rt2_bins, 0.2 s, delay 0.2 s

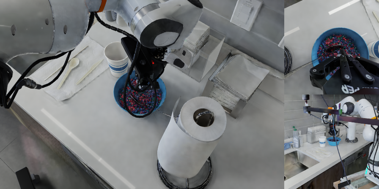R 650 4 83, -41 5 -91, 12 99 0, 0. Camera 417 -410 825, 27 44 -85, 86 -51 1

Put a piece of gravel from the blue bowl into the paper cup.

0 128 128 124 128 128 128 255
